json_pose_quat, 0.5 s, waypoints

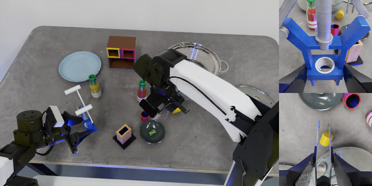R 300 -120 157, 23 -22 -95, 74 67 3, 28. L 224 154 104, 52 -74 -42, -81 -58 1, 46. Camera -78 -30 726, 58 2 -81, 5 -100 1
{"right": {"position": [0.300, -0.120, 0.157], "rotation": [0.153, 0.403, 0.900, -0.054], "gripper": 0.028}, "left": {"position": [0.224, 0.154, 0.104], "rotation": [0.249, 0.750, -0.384, 0.477], "gripper": 0.046}}

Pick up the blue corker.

{"right": {"position": [0.375, -0.173, 0.224], "rotation": [0.188, 0.306, 0.933, -0.030], "gripper": 0.024}, "left": {"gripper": 0.000}}
